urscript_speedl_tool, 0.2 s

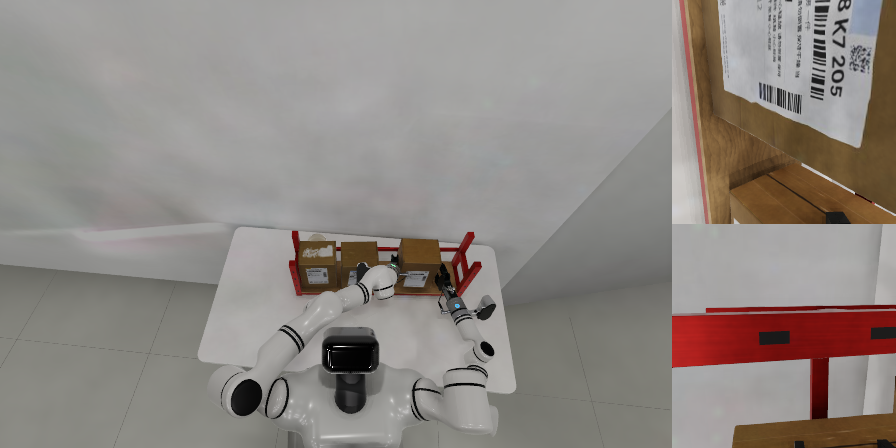R 355 1179 580, -21 18 96, 0 98 -19, 62. L 209 1172 598, 29 76 58, 2 -61 79, 0. Camera 1331, -1 83 55, 100 1 0

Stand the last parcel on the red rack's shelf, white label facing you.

speedl(in_tool([0.007, 0.041, 0.007, 0.01, 0.02, 0.00]), a=5) # right
rq_move(0) # right
speedl(in_tool([0.010, -0.027, 0.034, -0.03, 0.00, -0.02]), a=5) # left
rq_move(255) # left
